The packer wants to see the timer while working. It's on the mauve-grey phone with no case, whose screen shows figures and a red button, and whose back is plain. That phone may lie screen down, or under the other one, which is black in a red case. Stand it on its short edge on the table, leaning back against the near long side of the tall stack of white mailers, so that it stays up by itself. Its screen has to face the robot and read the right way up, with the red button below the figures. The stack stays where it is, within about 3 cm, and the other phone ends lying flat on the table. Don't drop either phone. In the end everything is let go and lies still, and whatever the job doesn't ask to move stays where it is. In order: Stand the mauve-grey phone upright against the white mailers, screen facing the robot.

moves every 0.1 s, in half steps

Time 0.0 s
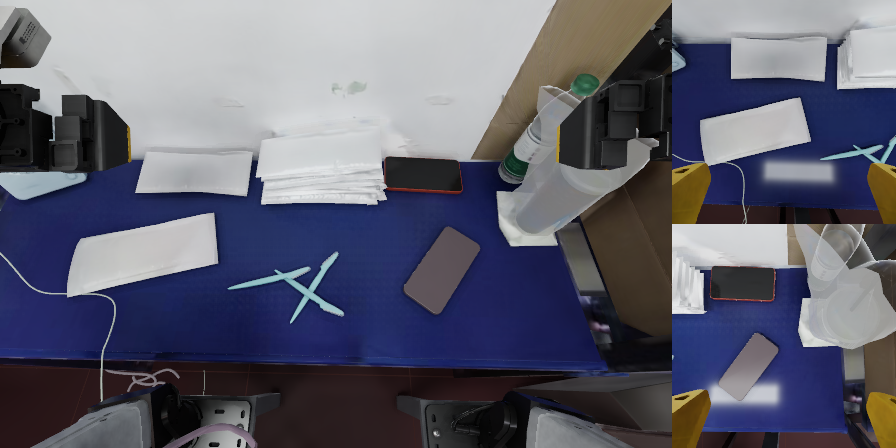C562 R573564304502589545600500496094 L433564306500588547600499501094

R494512499496504501500
R488526498494508503500
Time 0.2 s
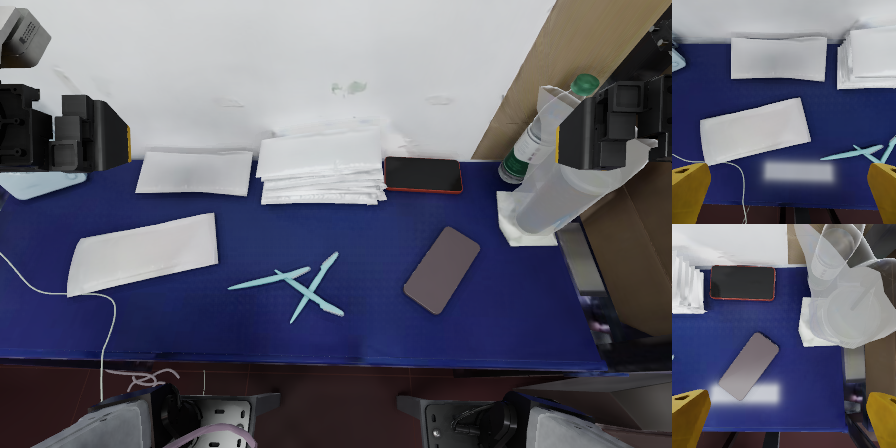C562 R572565303501590544600501495094 L433564306500588547600499501094

R476550497487516506500
R468564496485524506500
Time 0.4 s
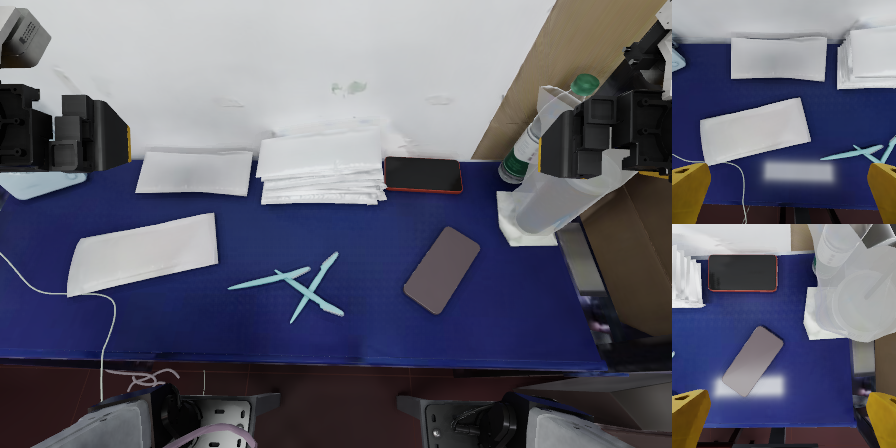C562 R571569303501592540600502493094 L433564306500588547600499501094

R473552494489524505500
R475550492489530505500
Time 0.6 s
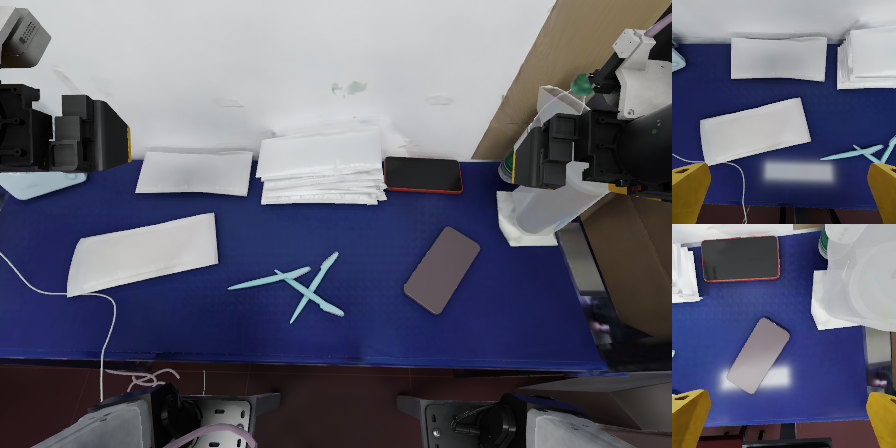C562 R568575303501594534599504488094 L433564306500588547600499501094

R473552492490532503500
R471552492489530505500
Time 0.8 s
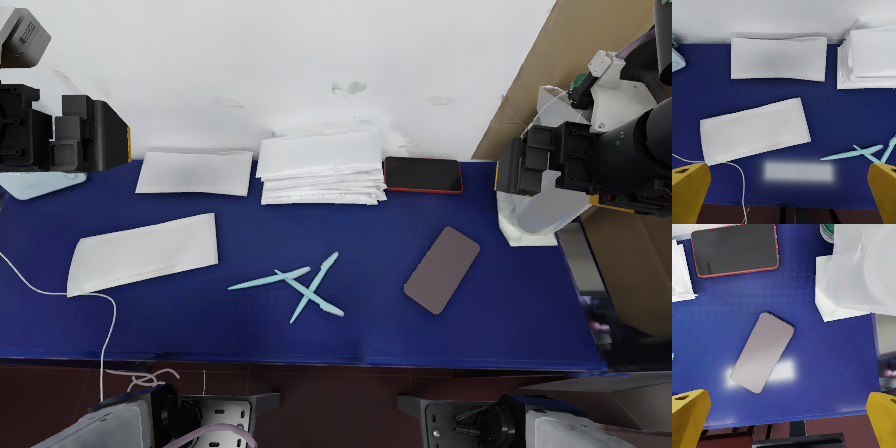C562 R565582302502596528598504480094 L433564306500588547600499501094

R471556492487532504500
R471562494487534504500
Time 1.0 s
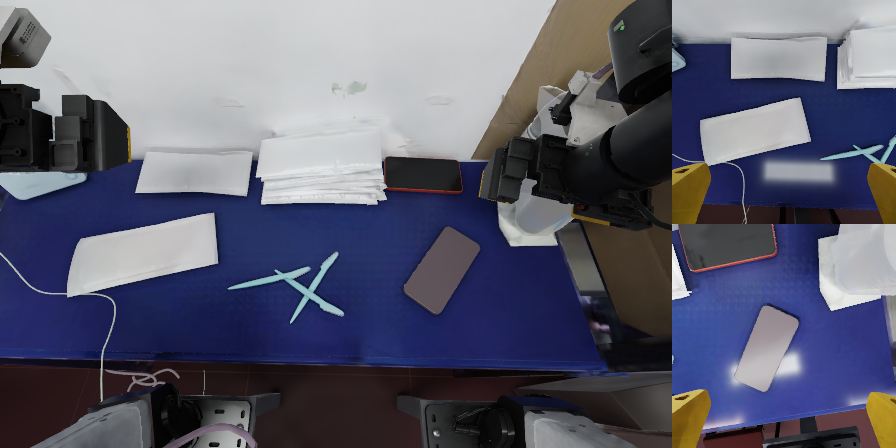C562 R562586301503597524596504473094 L433564306500588547600499501094

R472562496487532504500
R470568496483534504500
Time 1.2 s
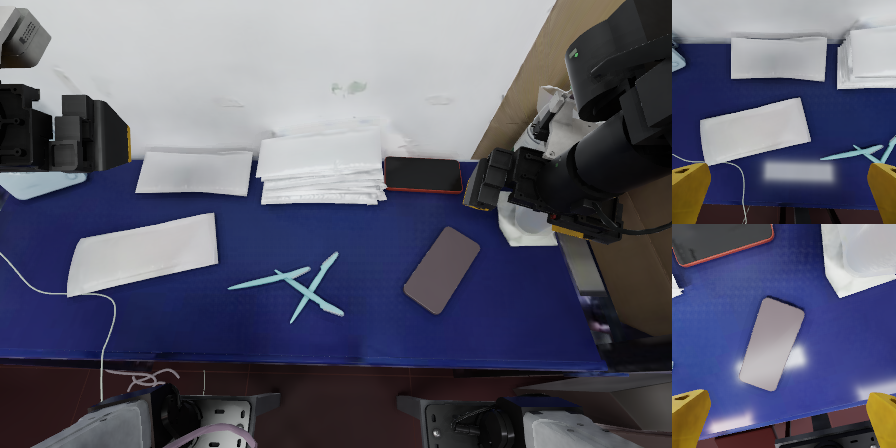C562 R560592300503598519594504466094 L433564306500588547600499501094

R468570498483534506500
R470566498485530506500
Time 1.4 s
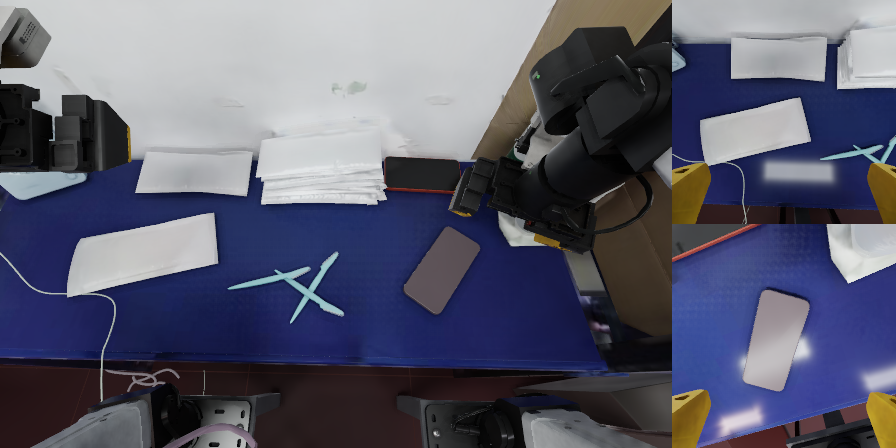C562 R558597300503599514592503460094 L433564306500588547600499501094

R470568496483532506500
R464568495483532506500
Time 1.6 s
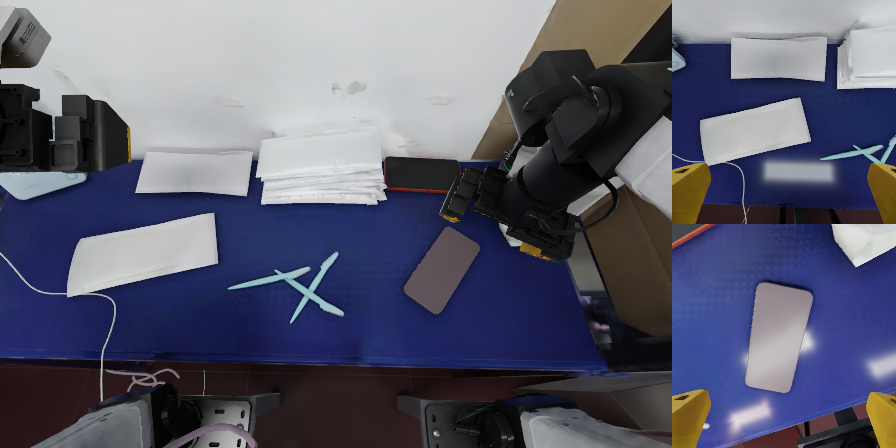C562 R555604299503600508588501452094 L433564306500588547600499501094

R464568495483528506500
R468560496487524506500
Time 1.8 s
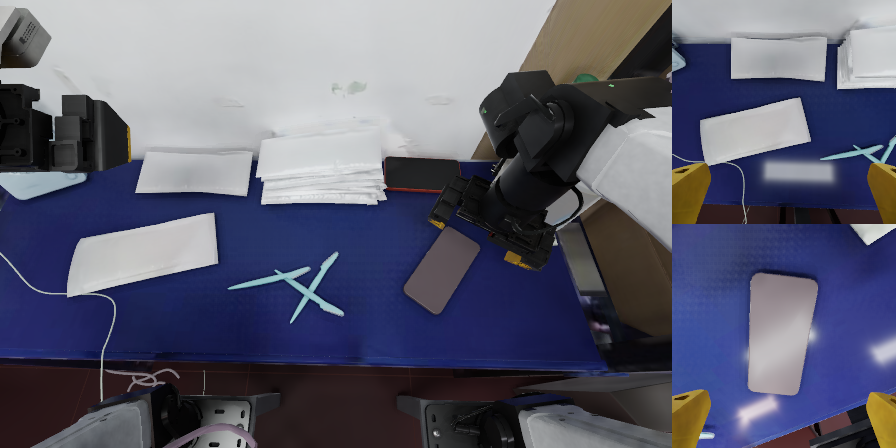C562 R553610298503600503584499446094 L433564306500588547600499501094

R474550496491520505500
R478542497495514505500
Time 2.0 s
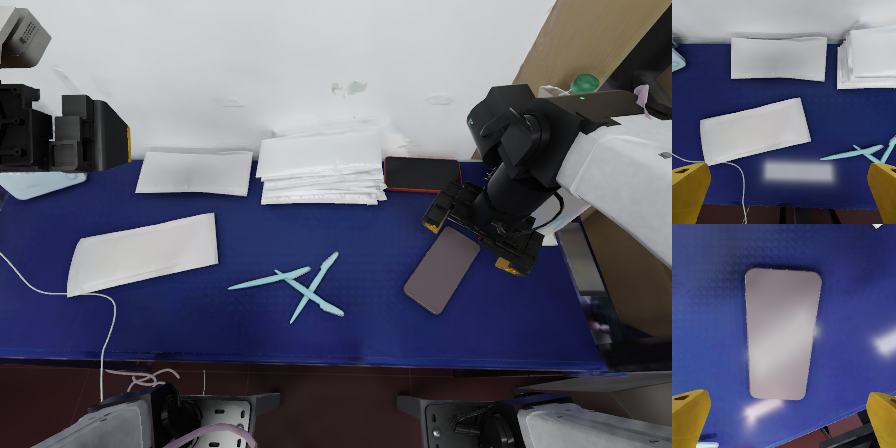C562 R552613298503600501582498442094 L433564306500588547600499501094

R480536497495510505500
R482530498495508505500
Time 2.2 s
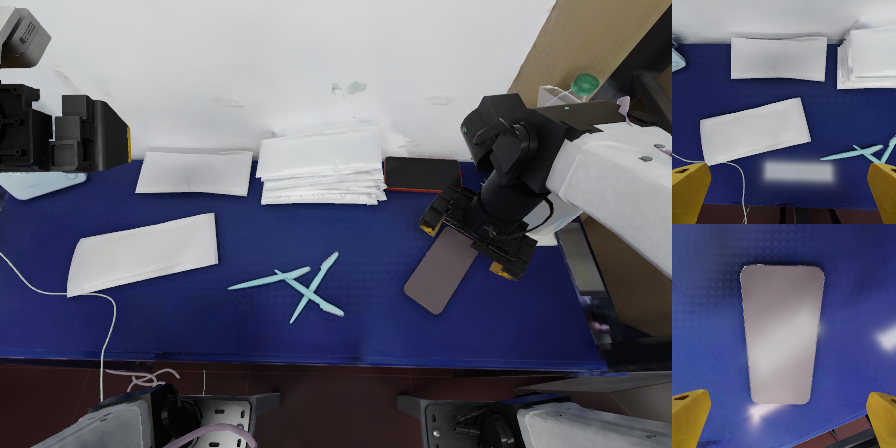C562 R551616298502600499579498439094 L433564306500588547600499501094

R482524500495506505500
R484520500
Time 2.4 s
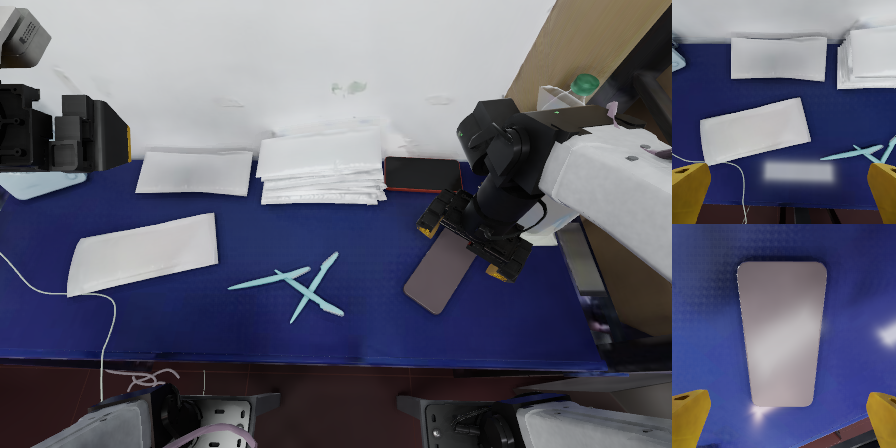C562 R551618298502600498578497438094 L433564306500588547600499501094

R486520500
R486522498
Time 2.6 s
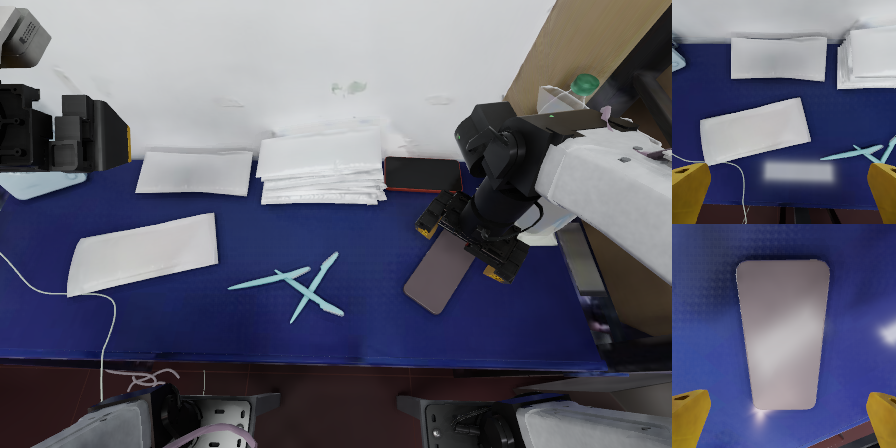C562 R551619298501600498578498437094 L433564306500588547600499501094

R488522498
R488518498
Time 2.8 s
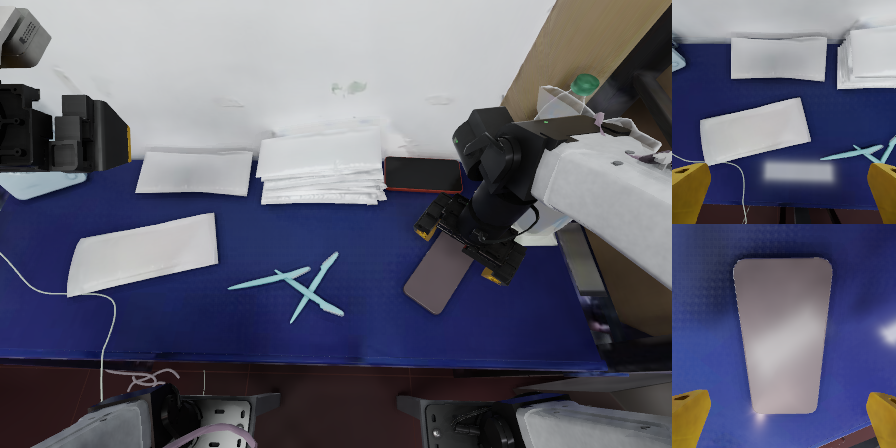C562 R550621298501600498578498437094 L433564306500588547600499501094

R488512500
R490506501
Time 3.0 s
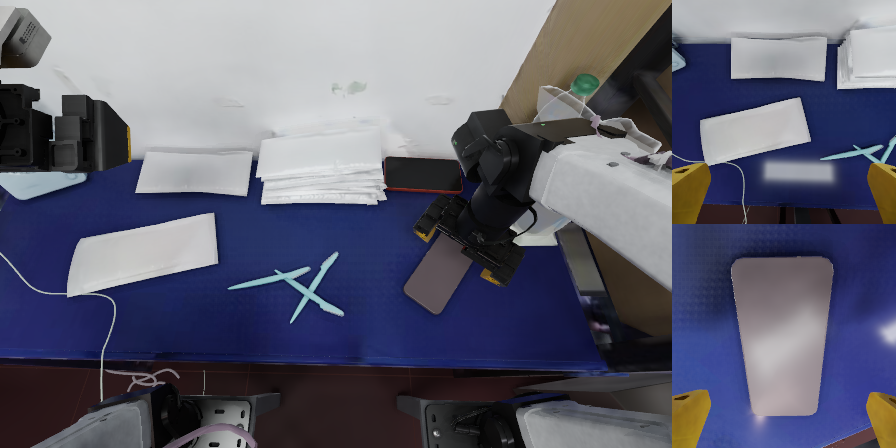C562 R550621298501600497577497437094 L433564306500588547600499501094

R490504501
R490504501
R490504501
R490504501
R490504501
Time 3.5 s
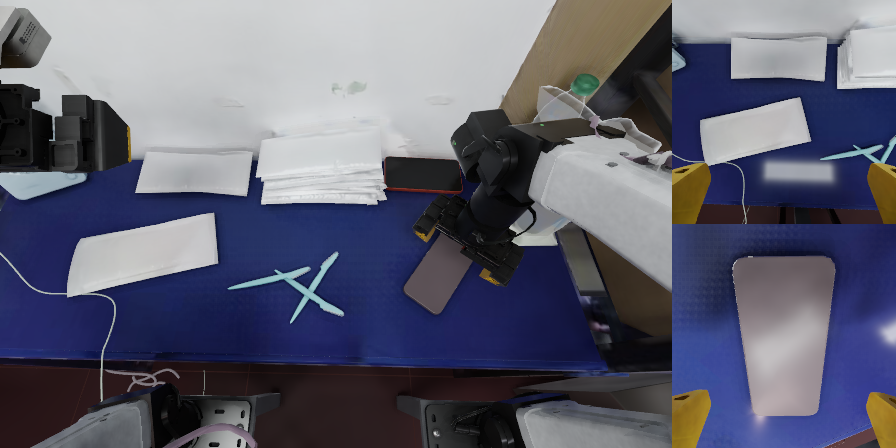C562 R550622298501600498578498437094 L433564306500588547600499501094

R492504501
R494502499
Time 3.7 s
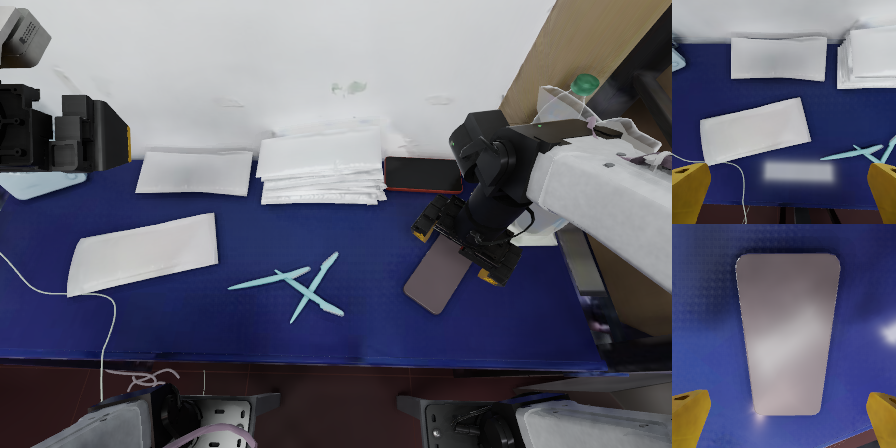C562 R549622298500600497578498437094 L433564306500588547600499501094

R496502499
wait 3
R498510500
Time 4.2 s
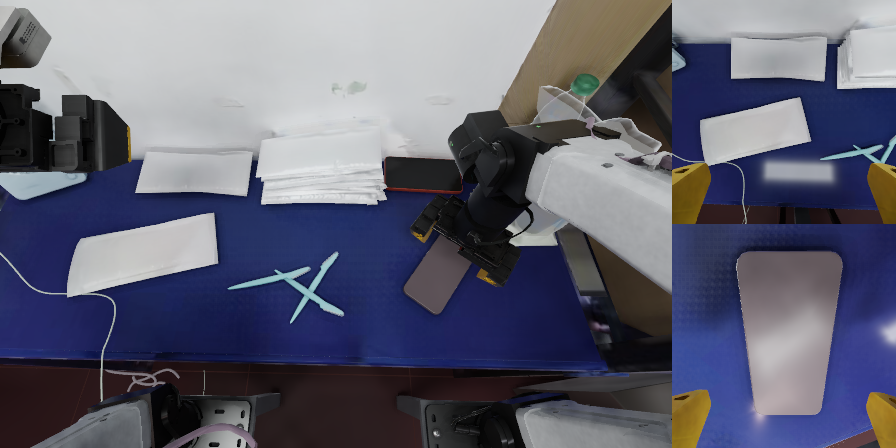C562 R549622298500600497578498437094 L433564306500588547600499501094

R500518500
R500536498
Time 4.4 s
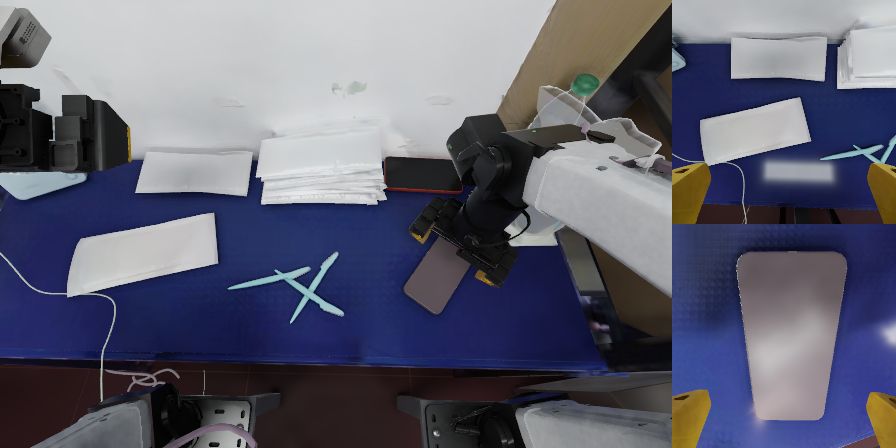C562 R549624298500600498578499438094 L433564306500588547600499501094

R500550498498502500500
R501554494
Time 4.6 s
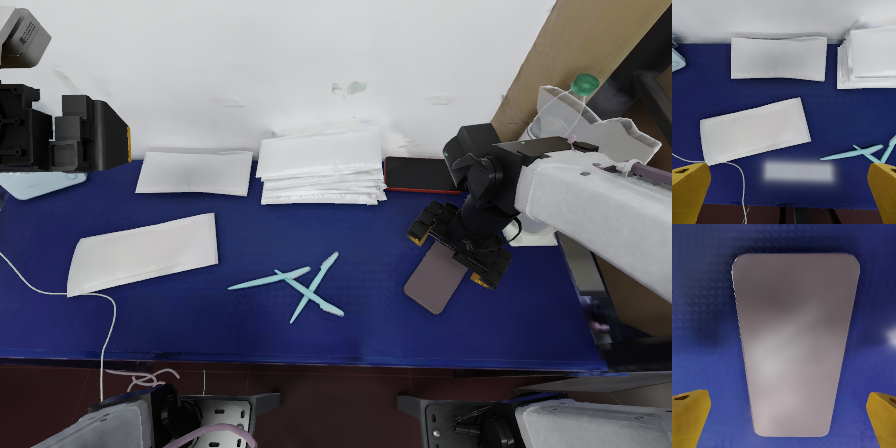C562 R549627298500600499578499437094 L433564306500588547600499501094

R501552492
R501540494
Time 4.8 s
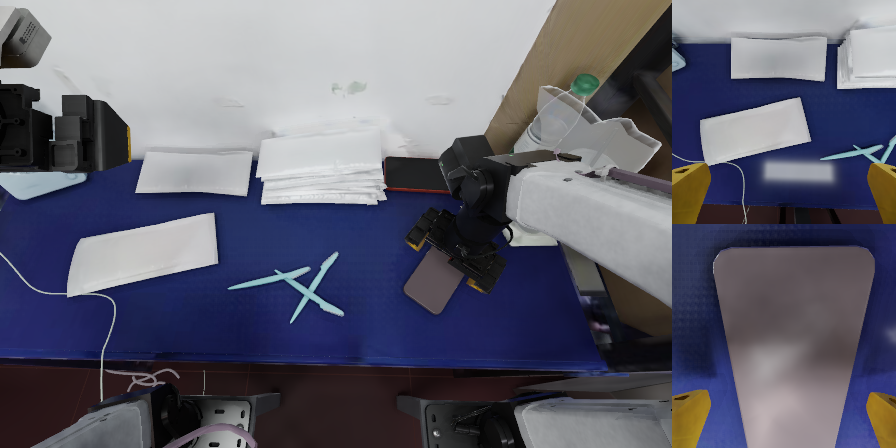C562 R549633298500600498578499437094 L433564306500588547600499501094

R501532496
R501522496
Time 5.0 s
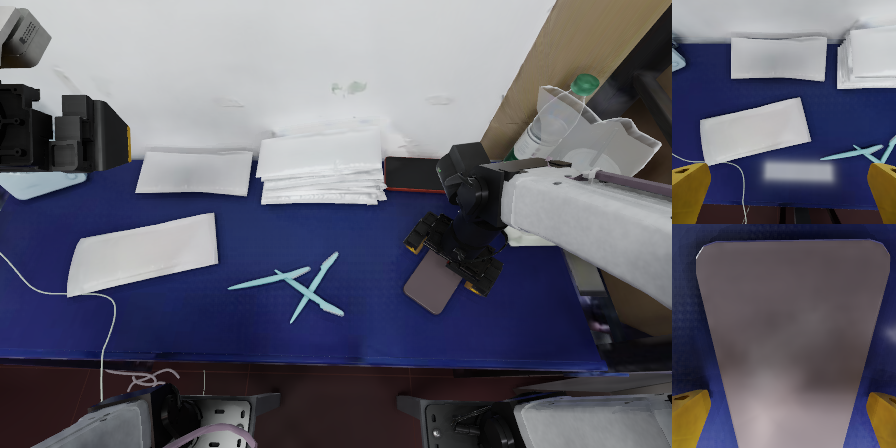C562 R549635297500600498578499437094 L433564306500588547600499501094

R500514498
R500506498500500500460
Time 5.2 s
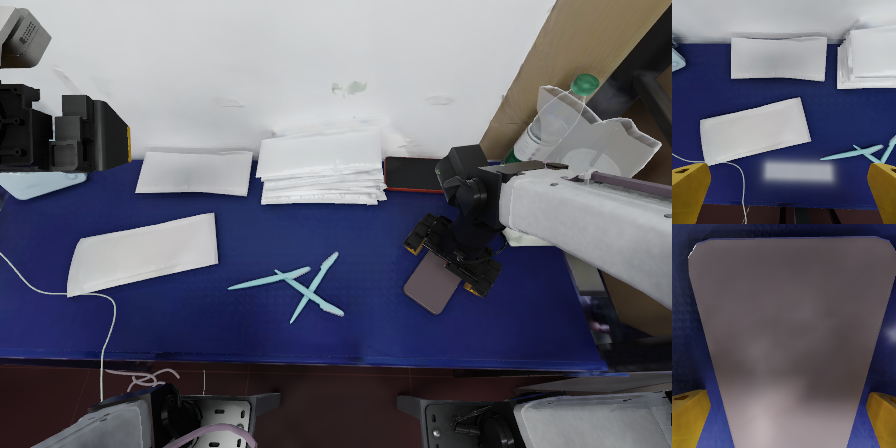C562 R549637297499600498577499437084 L433564306500588547600499501094

R500506498500500500460
R503506494498500498460
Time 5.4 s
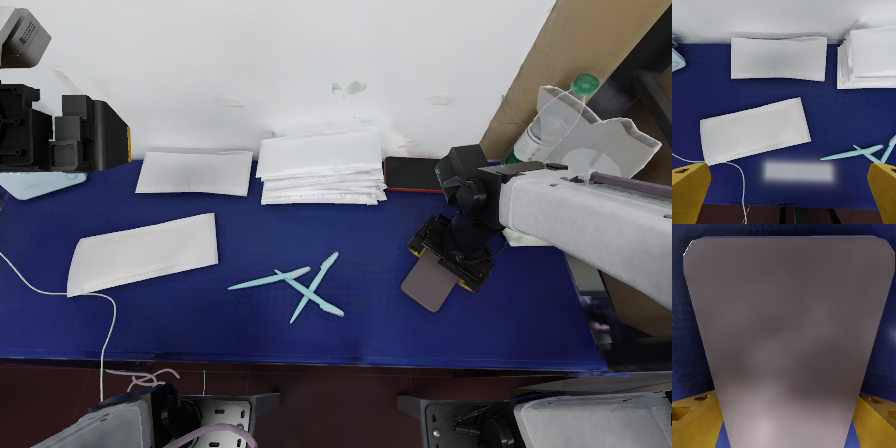C562 R548637298499600498577500437074 L433564306500588547600499501094

R503504494498500498460
R503504494498500498460
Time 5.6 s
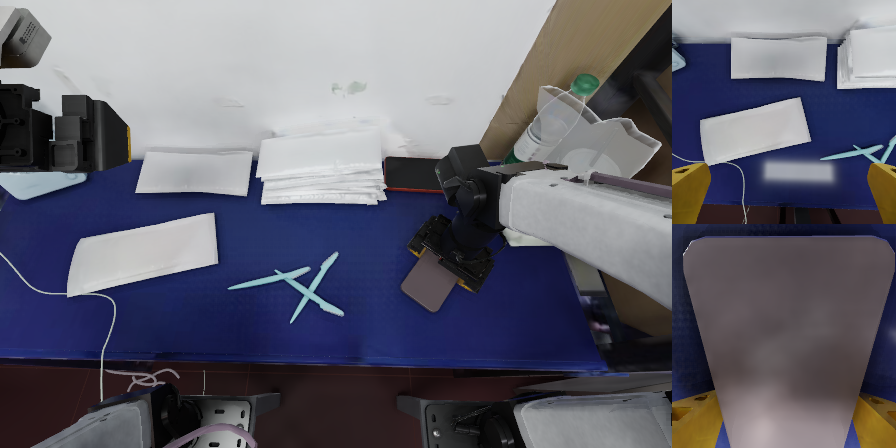C562 R548637298499600498577500437074 L433564306500588547600499501094

R503504494
R503504494
R503492494 L506502499502506498500
R503478496 L510502497505510497500
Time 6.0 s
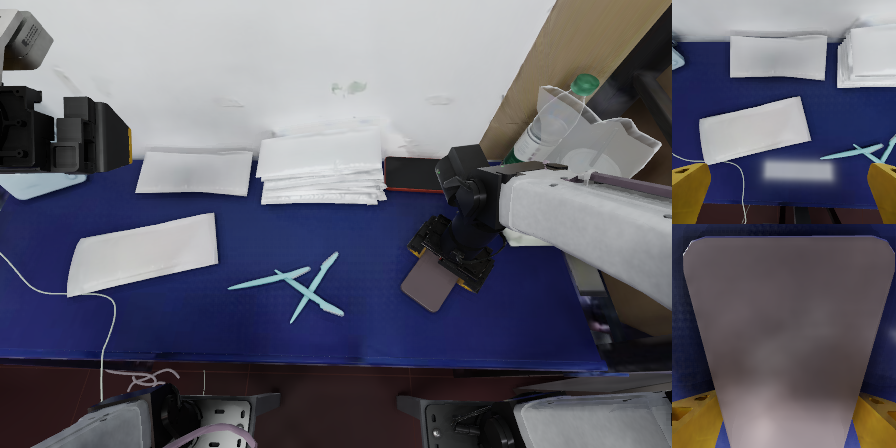C562 R548637298499600498577500437074 L433565306500588547600499501094

R498448498500498502490 L525502493511522493500
R494420501503496505490 L540498491520534489500
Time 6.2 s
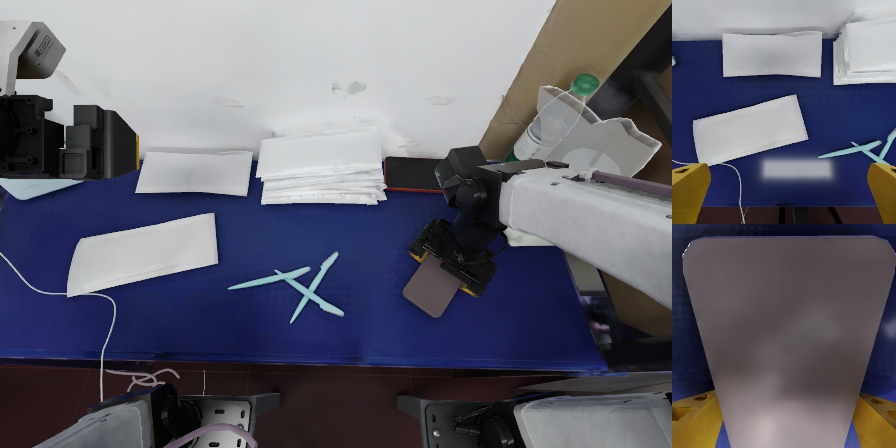C562 R549635294500600492578495437074 L434567305504589546600497496094

R491424519511498508490 L534490491518530490500
R476414539524492517490 L542486490522536489500
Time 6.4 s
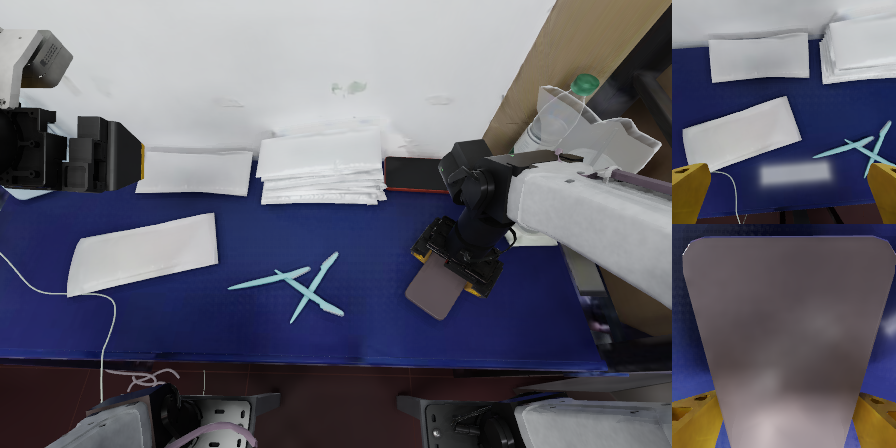C562 R549632293500600492578495437074 L436568304509587548599495491094

R463410531522486527490 L548490490524542487500
R452406524523478538490 L557494486526548485500
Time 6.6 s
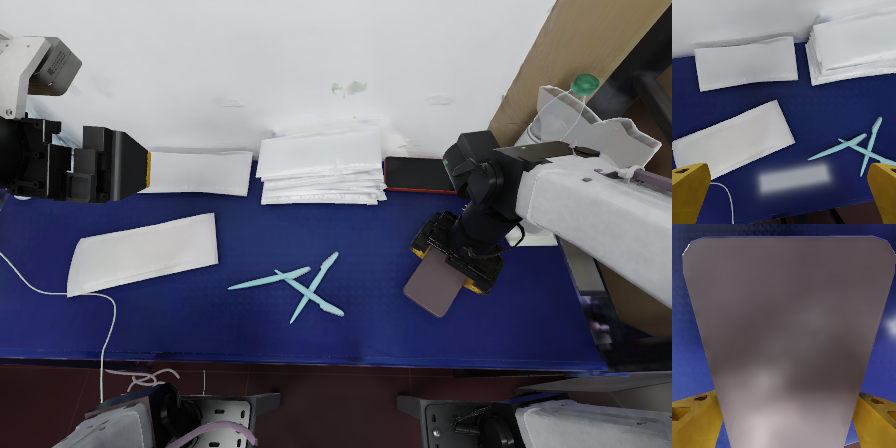C562 R547628294496600494579499438074 L439568304515585550598492484094

R444404527528472544490 L560492486529552484500
R438406524528470546490 L562490486530554484500
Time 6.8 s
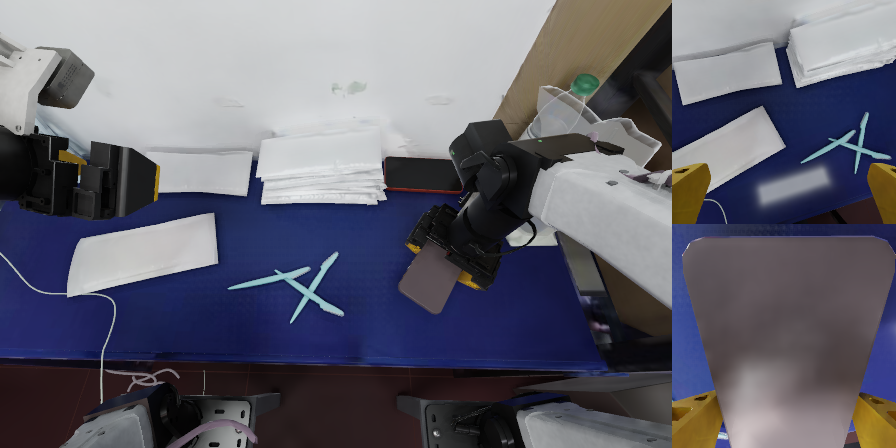C562 R542622295484599498582512444074 L443570302526581552595489470094

R437408519528470548490 L564490487531556482500
R437408519527470550490 L565490485533556482500
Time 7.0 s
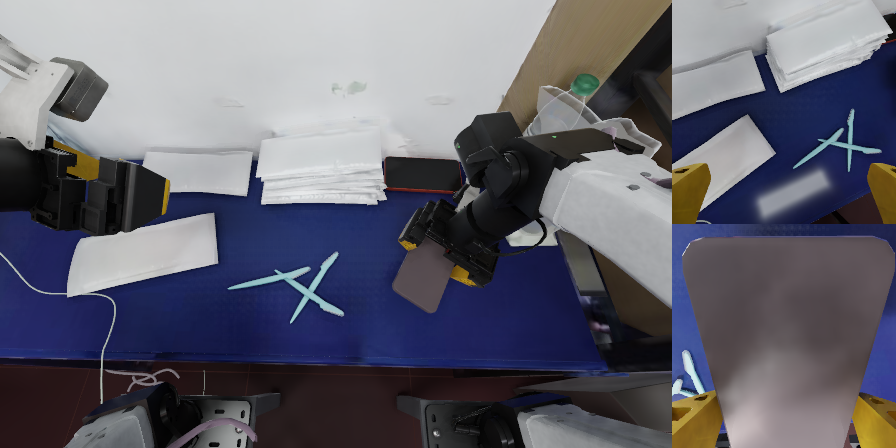C562 R538618295474597500584522450074 L447571301536577552590486458094

R437406516527468552490 L565488485533556482500
R437406516529468553490 L565486485535556483500
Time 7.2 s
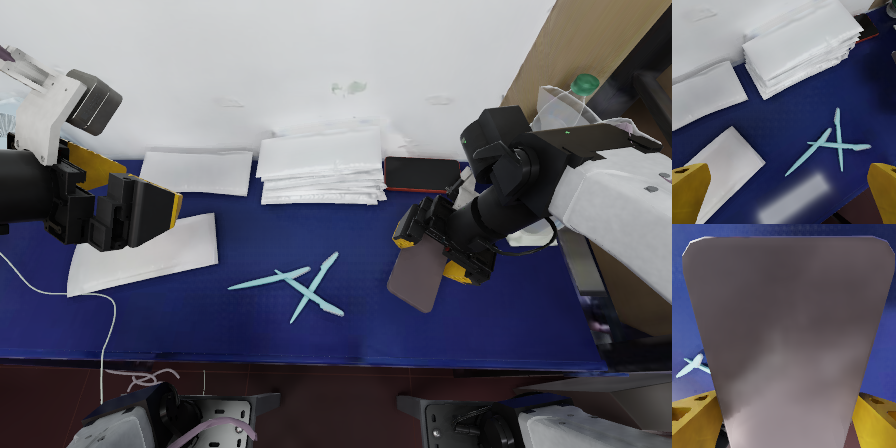C562 R535615294466594500584530454074 L450572300544574551585484450094

R435406515531468553490 L563484484535556481500
R435406515531470553490 L563484484537554481500
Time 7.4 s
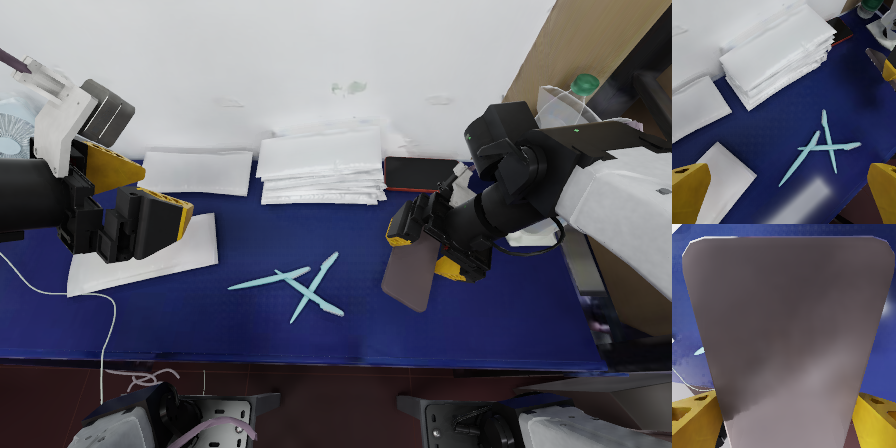C562 R531612294456590500583540461074 L454573299553569548577483439094

R435404515531470555490 L563484483537554481500
R436404513533470555490 L563484483537554481500
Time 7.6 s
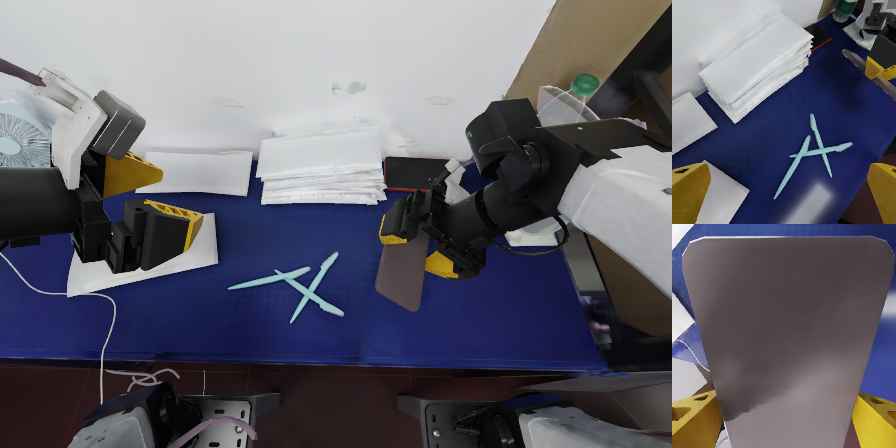C562 R525608294444583499579553468074 L459574297564563545567484428094

R436404513532470557490 L561484482537554479500
R436406513534470557490 L563486481537556479500
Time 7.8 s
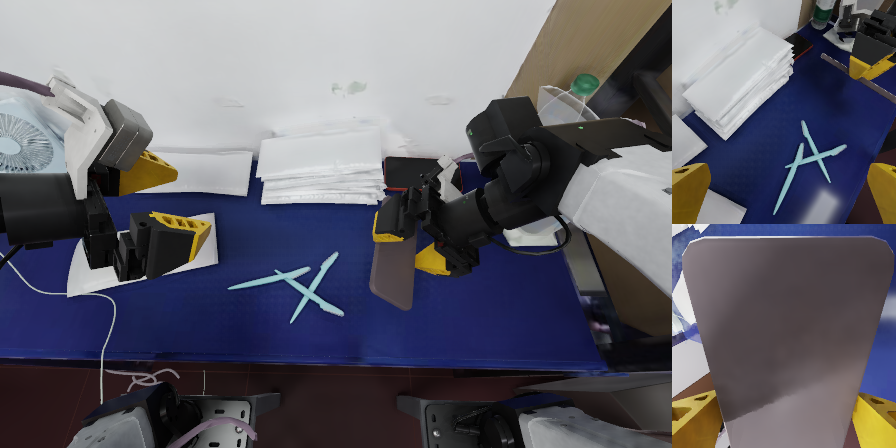C562 R521605294435576498574562475074 L462574296571557541557486419094

R434406513534470559490 L563490481533556478500
R438410512532470557490 L561490482533552478500
